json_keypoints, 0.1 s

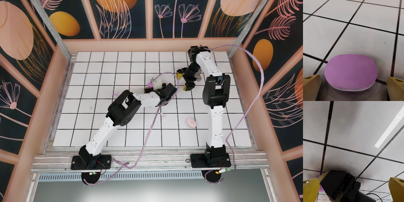R 434 -193 79, -14 36 -92, -94 -34 1, 78. L 456 -24 17, 83 28 -48, 31 -95 -2, 75. Camera -164 1 953, 48 -1 -88, -2 -100 0
{"right": {"points": [450.4, -236.0, 190.2, 480.4, -176.3, 79.1, 387.9, -209.7, 79.7]}, "left": {"points": [356.1, -58.1, 74.5, 470.8, -69.4, 16.4, 441.0, 20.9, 17.9]}}

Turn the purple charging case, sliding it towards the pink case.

{"right": {"points": [450.4, -236.0, 190.3, 480.4, -176.3, 79.2, 388.1, -209.6, 79.7]}, "left": {"points": [356.4, -55.4, 67.0, 470.9, -66.2, 8.4, 440.7, 24.2, 10.3]}}
